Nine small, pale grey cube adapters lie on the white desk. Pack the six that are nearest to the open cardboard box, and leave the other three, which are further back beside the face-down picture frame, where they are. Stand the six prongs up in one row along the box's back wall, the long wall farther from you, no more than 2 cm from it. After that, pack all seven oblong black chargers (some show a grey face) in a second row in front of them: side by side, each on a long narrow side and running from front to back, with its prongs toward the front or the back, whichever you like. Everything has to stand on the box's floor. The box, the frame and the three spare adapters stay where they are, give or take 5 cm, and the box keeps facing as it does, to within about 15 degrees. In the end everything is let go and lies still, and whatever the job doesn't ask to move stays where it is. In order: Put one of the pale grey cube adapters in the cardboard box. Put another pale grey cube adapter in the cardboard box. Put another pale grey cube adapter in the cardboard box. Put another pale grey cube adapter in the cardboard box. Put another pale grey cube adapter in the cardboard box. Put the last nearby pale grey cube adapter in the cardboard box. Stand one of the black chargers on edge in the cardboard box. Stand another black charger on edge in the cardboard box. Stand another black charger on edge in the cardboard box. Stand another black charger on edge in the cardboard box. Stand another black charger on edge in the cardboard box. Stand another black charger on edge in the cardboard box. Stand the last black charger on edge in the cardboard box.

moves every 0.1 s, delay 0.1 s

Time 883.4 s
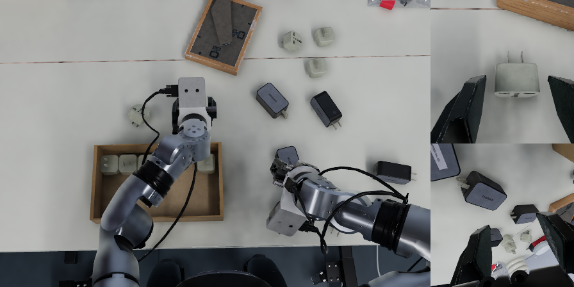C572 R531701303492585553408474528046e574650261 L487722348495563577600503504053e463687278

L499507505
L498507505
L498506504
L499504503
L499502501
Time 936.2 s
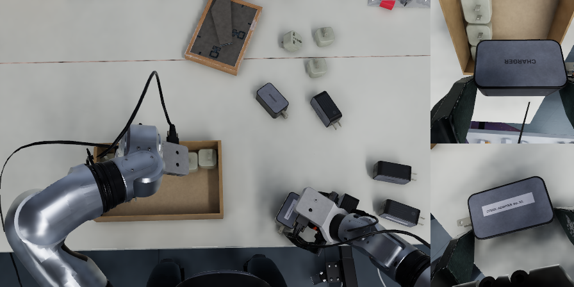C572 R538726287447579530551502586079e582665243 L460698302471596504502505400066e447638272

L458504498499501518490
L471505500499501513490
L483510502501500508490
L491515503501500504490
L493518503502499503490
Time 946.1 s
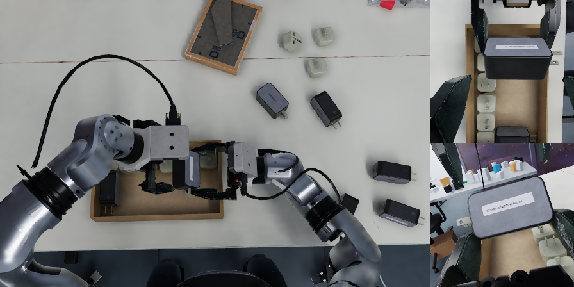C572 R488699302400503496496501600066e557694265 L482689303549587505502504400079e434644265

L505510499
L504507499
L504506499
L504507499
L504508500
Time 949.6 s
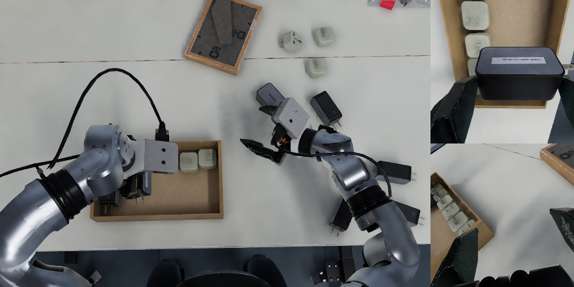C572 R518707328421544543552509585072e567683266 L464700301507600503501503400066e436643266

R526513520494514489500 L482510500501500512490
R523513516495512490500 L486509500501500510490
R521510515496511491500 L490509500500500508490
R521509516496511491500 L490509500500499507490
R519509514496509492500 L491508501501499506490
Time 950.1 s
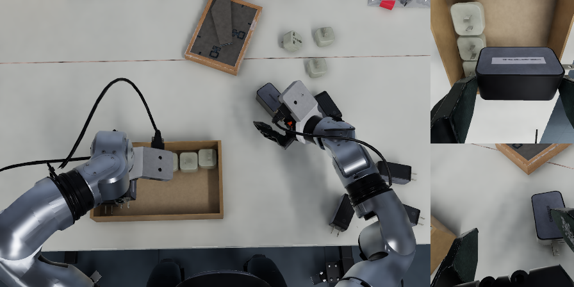C572 R526711337437557552568507573072e565681270 L459705300492600503500503400066e437643267

R515507510497507494500 L492505501501500505490
R514506508498506494500 L495506501501500504490
R514505507498506494500 L496506500
R513504508499505494500 L496507500
R513504508499505495500 L496507500
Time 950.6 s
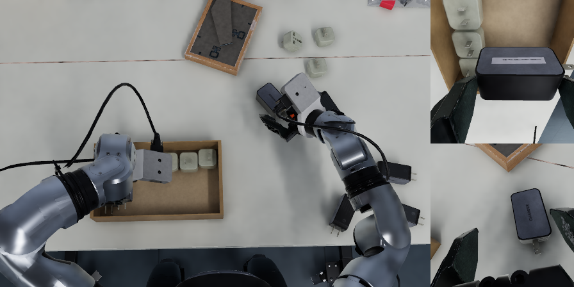C572 R529713340445563555574505567072e563679272 L457708300487599503500503400066e438644268

R513504507498505495500 L496507500500500502490
R512504506498505495500 L497506501
R510503504499504496500 L497503501
R508503503500503497500 L497501502
R507501502500502497500 L497500501
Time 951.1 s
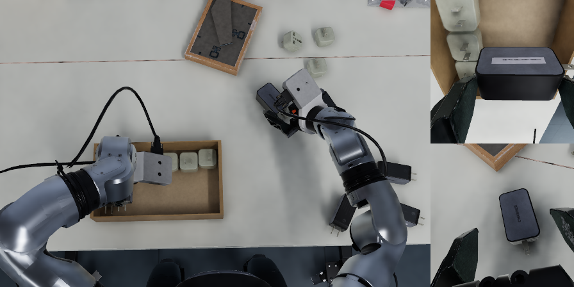C572 R531714342450565556577504564072e562679273 L456710300487599502500502400066e438645269

R506501502 L498500501
R507501502 L498500501
R506500502 L498500501
R505500501 L498500501
R503500500
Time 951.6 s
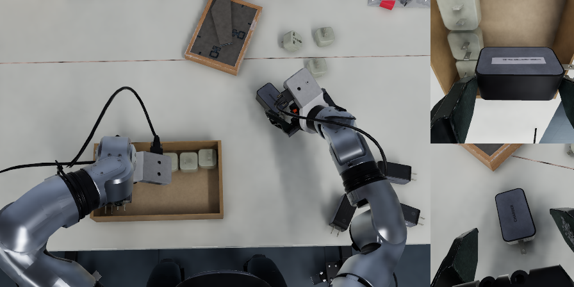C572 R532714343451566557578503563072e562679273 L456710300486599503500503400066e438645269

hold
hold
hold
hold
R498505503500500500486 L500507500
R496511505500500500486 L500513501499500500490
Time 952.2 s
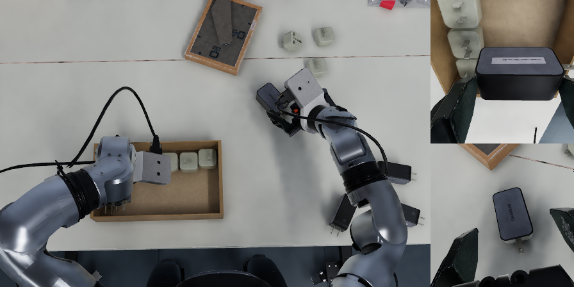C572 R532714343452567557578502563069e561679274 L456710300485599503500503400066e438646269

R495517507500500501492 L500518501
R495518507 L500516502
R495516507 L501514501
R496514506 L502511501
R498511503 L502508501
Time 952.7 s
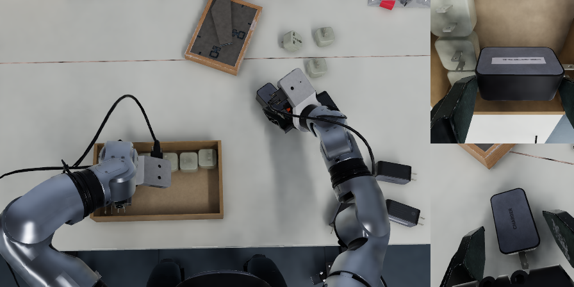C572 R530720346452566558578503562059e556681276 L455717300485599502500502400066e439649271

R498509502 L502506501
R498508502 L501505501
R495509503 L501506500
R496509503 L500506500
R497509502 L500506500
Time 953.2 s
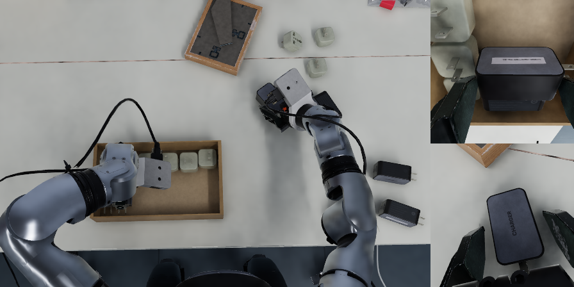C572 R529723348452566558578503562059e551682278 L455721301485599502500502400066e439651272

R500506500 L501503500
R500504499
R499502499
R499502498
R498502498
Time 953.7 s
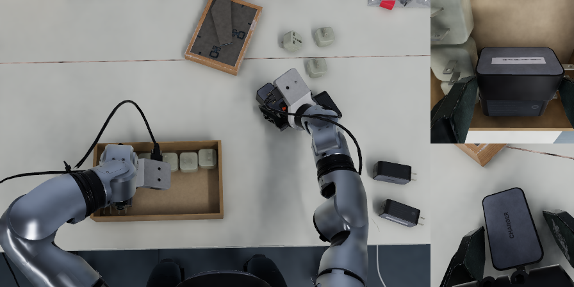C572 R529725348452566558579502562059e549681279 L454722301485599502500502400066e439652272

R497501498
R498503498
R499502499
hold
hold
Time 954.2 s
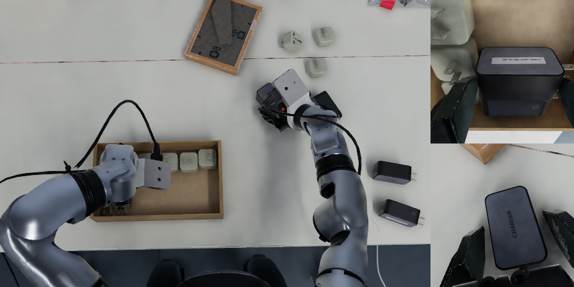C572 R529725348452567557578502563059e548681279 L455722301485599502500502400066e439652272

hold
hold
R499499501500500500471 L500500500500500500514
R499499500500500500471 L500500500500500500507
R500500500500500500483
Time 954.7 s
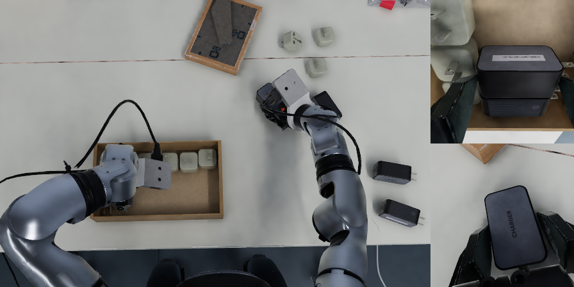C572 R528725348452566557578503563043e548681279 L455721301485599502500502400071e439652272

R500500500500500500491
R501500500500501500491
R501500500500501500491
hold
R500493500 L500499500
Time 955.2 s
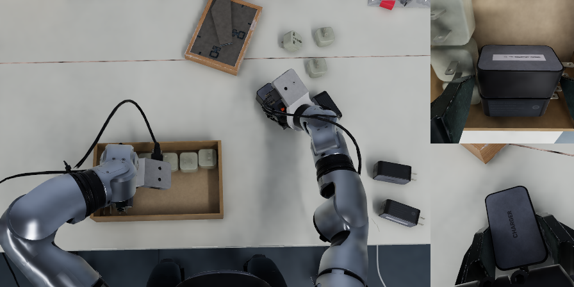C572 R528725348452567557578502563040e549681279 L455721301485599502500502400072e439651272

R500485500 L500498500
R495473497499501503490 L500492500
R489465495498501506490 L500487500
R480468487497503512490 L503480501500499495500
R472474481495505517490 L506476501501498490500
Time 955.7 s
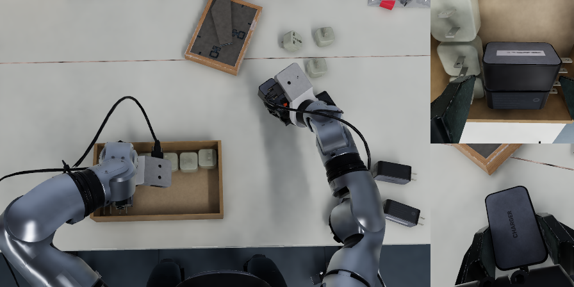C572 R528717347452567557579505561040e555680277 L455718302486599504500504400072e438650271

R466477477495506520490 L511476503502498485500
R465476478495506521490 L516478504503499482500
R467476478496507521490 L518481505503499480500
R468476478496507521490 L518481507504498480500
R467475478496507522490 L519482507505498479500
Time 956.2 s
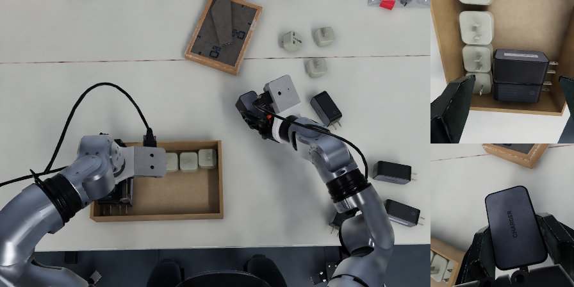C572 R516711336442559556580531551040e559685272 L459709303509599508505508400072e433647265

R468474478496507522490 L518482506504497479500
R469475478496507522490 L518482507504497479500
R470475477496507521490 L519481508505498479500
R470476477496507521490 L519482508505498478500
R471476478497507521490 L518481508505498478500
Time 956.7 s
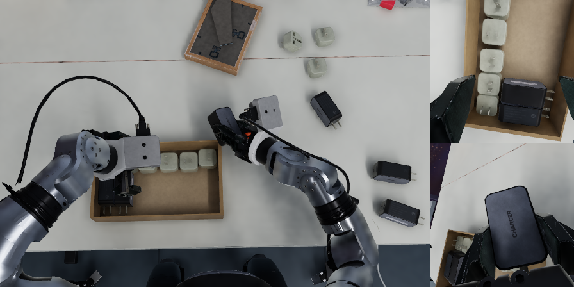C572 R502705326433546558572558538040e555695266 L466701306537592515512511401072e429648260

R472477478496507521490 L519480508505498478500
R474478479496507520490e474522482 L518480507505498479500
R482483484498505514490e480515486 L513485505503498485500
R485490487499504512490 L512488505503498487500
R488496489499505510490 L511490505503498488500
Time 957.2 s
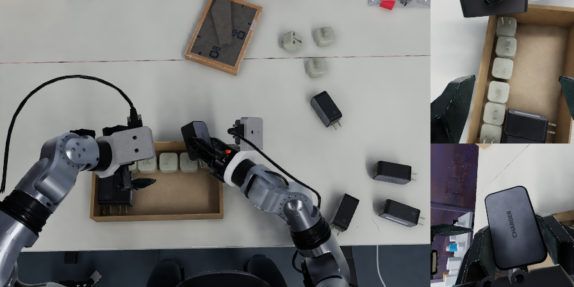C572 R491698317428532561558577526040e546703259 L472695308559578522519513403072e427650257

R484497486498504510490 L511490505503499488500
R487496488499503508490 L509491505502499490500
R492500492500501505490 L509495505502499493500
R495504495 L509498504501499495500
R496506496 L509500503501500496500
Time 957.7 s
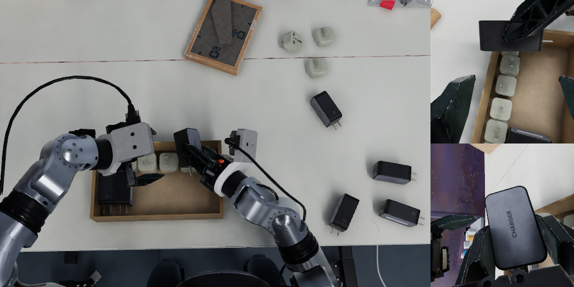C572 R487699313429527565550584520040e542706254 L475693310568569525522513403072e427651257

R496508496 L509500502501500496500
R496508495 L509500503501500497500
R496507495 L509500503501500497500
R496504496 L507500502
R496501496 L503499501
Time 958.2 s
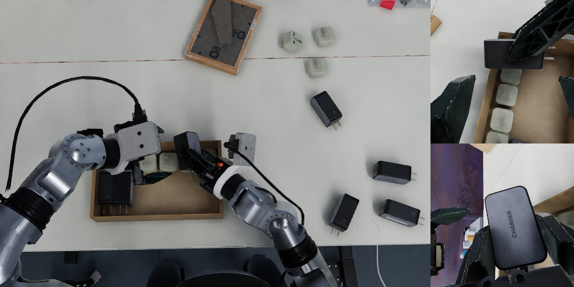C572 R487702313429527565550584521040e542707252 L478694311570567526523514404072e428652259

R496499496 L502498501
R497498496 L502498501
R497498496 L501498501
R497498496 L501498501
R497498497 L501498501
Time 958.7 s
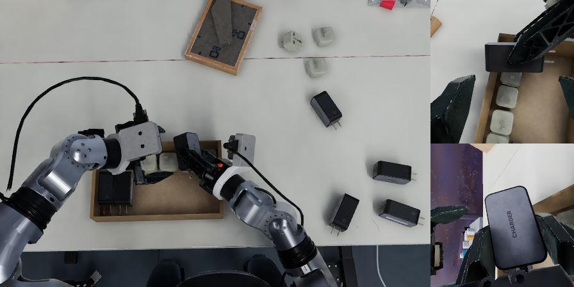C572 R487703313429527565550584521040e542707251 L479694311570566526523514404072e428652259

R498498498
R499499499
hold
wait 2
L504504500500500499507
L507507500500500499507
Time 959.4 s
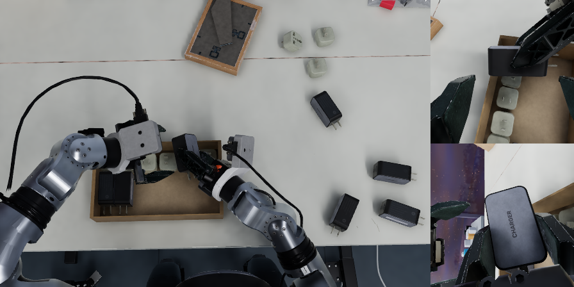C572 R486703312428526564549584521040e542707251 L479694311571566526523514404074e428652259

L510510501501500499505
L510510502
L510509501
L507508502
L504506501
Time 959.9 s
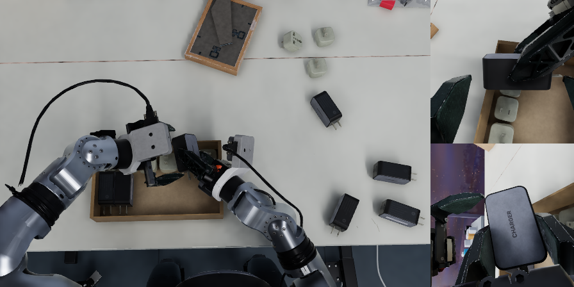C572 R486703312428526564549584521040e542707251 L483697312572564526523514404079e429654262

L504507501
L503507502
L505508501
L503506502
L501504501
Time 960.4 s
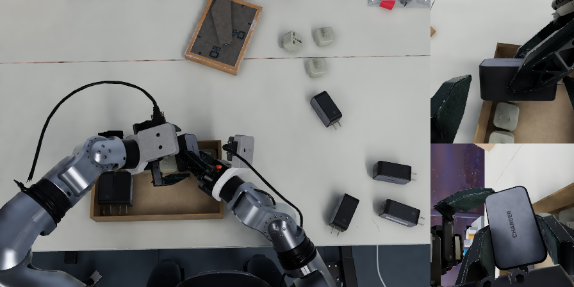C572 R486703312428526564549584521040e542707251 L486699313572564526523514404079e430655264

L499503501
L499502500
L499502500
L499502500
L499502499
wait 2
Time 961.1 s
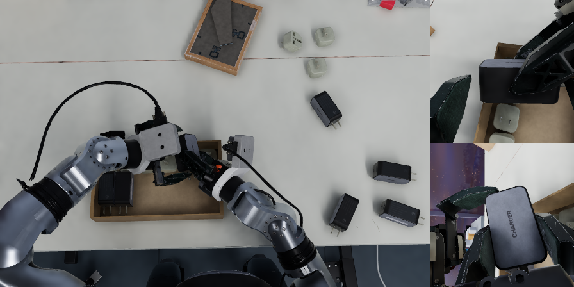C572 R486703312428526564549584521040e542707251 L486700313572565527523514404079e430655264

hold
hold
hold
L499500501500500499477
L499500501500500499477
L500500501500500499486
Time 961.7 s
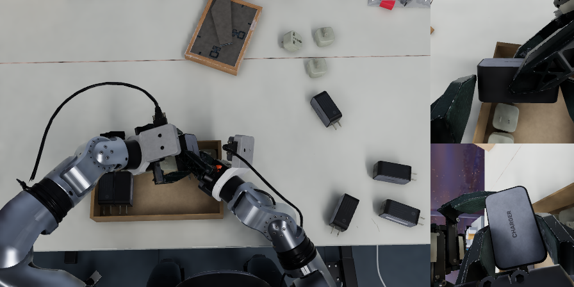C572 R486703312428526564549584521040e542707251 L486700313572564526523514404068e430655264

L499500501500500500491
L499500501500500500491
L499500501500500500491
hold
hold
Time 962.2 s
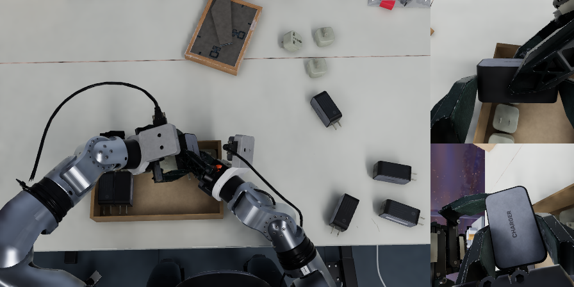C572 R486702312428526564549584521040e542707251 L486700313572564526523514404066e430655264

hold
hold
R500500499500500500514
R500500499500500500511
R505498496500500500507 L500498499
R508498493 L501497498
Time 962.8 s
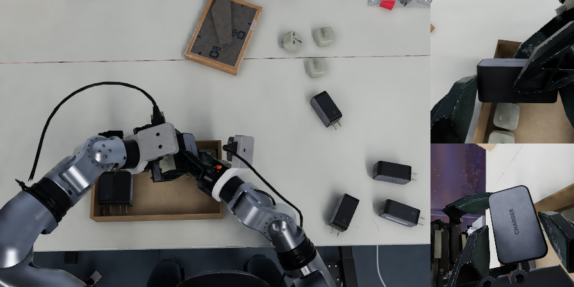C572 R486702312427525564549584522050e543707250 L485701313572565526524513404066e430655264

R518496485500500499500 L500495498
R525494480500499498500 L499494498
R533497481502494493500 L496492496501501501490
R536501485504491489500 L493491496
R538504487505488487500 L491491493500503503490
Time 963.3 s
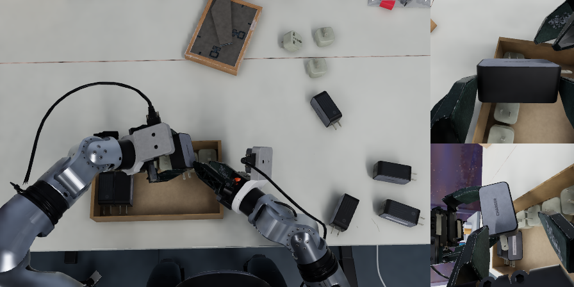C572 R496702306427529562553580526050e552706246 L483699312571565527524513404066e429655262

R537504487505488487500 L489492492499503505490
R539504488505488487500 L488495492498504507490
R539504488506489487500 L489500491497504509490
R540504489506489486500 L489504491497504510490
R541505491507490485500 L488505492497504512490
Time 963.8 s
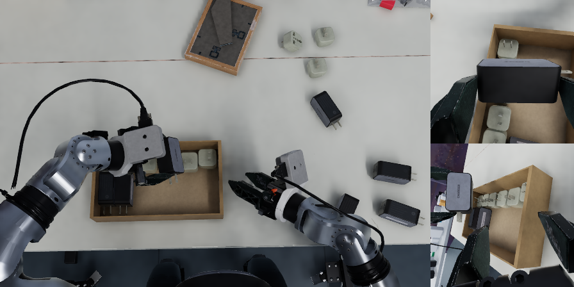C572 R512705299422540549561566544050e568696242 L478697310566572523520513403066e428652260

R543504493507490485500 L488506491496504512490
R544505493507490485500 L489507491496504512490
R545505495508490484500 L490507491496504512490
R546504495509490484500 L489507491496505512490
R546504496509491484500 L489507491496505513490
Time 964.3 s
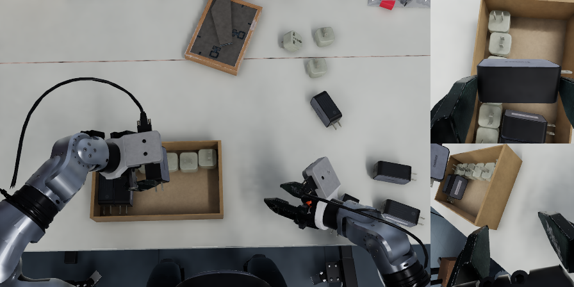C572 R528708293424553537563548561050e577685236 L473699307553583516514511402066e429650259

R547503496509491483500 L488507491496504513490
R546502497510490483500 L489508491497504513490
R547502496510489483500 L488509492497504512490
R547503496510489483500 L488510492496505512490
R545502496510490483500 L489510492496505512490
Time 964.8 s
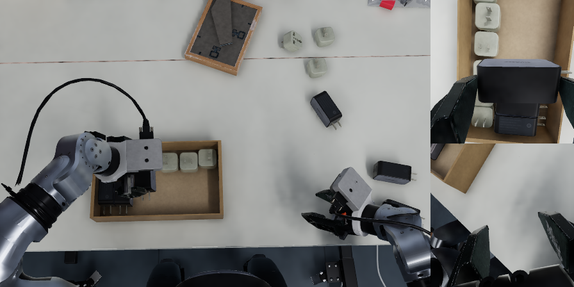C572 R545711289430565529558529576050e581676231 L468703303539592510507507401066e429649260

R534500500508494487500 L493507494497503509490
R530499500507495489500 L495507496498502506490
R528499500506495490500 L497507497499502504490
R528500499505496490500 L498507498499502503490
R525499500505497491500 L499507497499502503490
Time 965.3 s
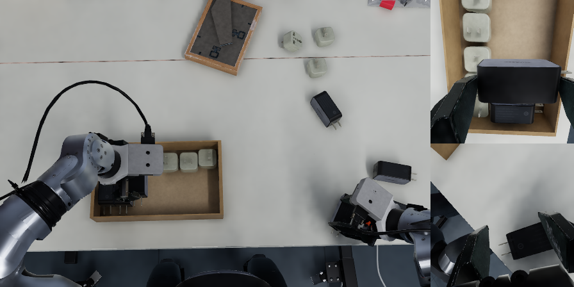C572 R556713286437573526551514585050e581674228 L465706302530595506504505400066e430649261

R519499501504499493500 L499505498
R517498502504499494500 L499506498
R516498502503499495500 L499507498
R517498501503499495500 L500507498
R517498501503500495500 L501506498
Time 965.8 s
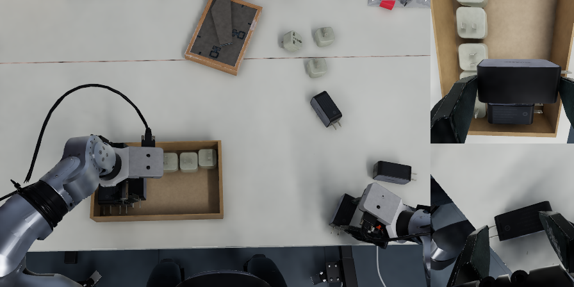C572 R561714285440576525547508588050e581673228 L464708301528596505503504400066e430649262

R516498502503500494500 L501506498500502502490
R515498502503500495500 L501506498
R512498502503501496500 L500504499
R510497503502501497500 L500503499
R509496503502502498500
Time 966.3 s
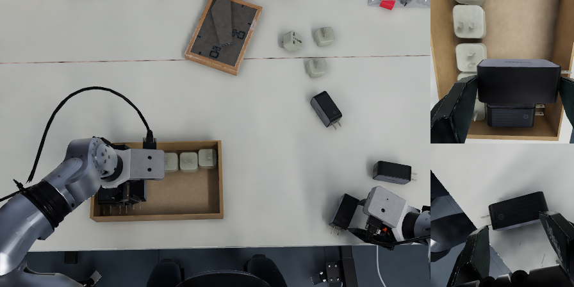C572 R564714284442578525544504589050e581673227 L464709301527596505502504400066e430650262

R508496504502502498500
R508496504502502498500
R508497503501502498500
R506497503
R504498502
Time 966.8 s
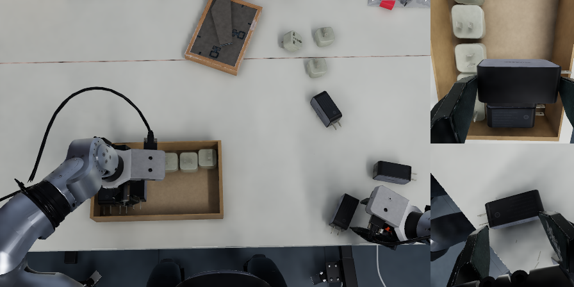C572 R565714285443578526545503589050e581673227 L464710301527596504502504400066e430650262

R502499501
hold
hold
hold
R499501500500500500530 L499505500
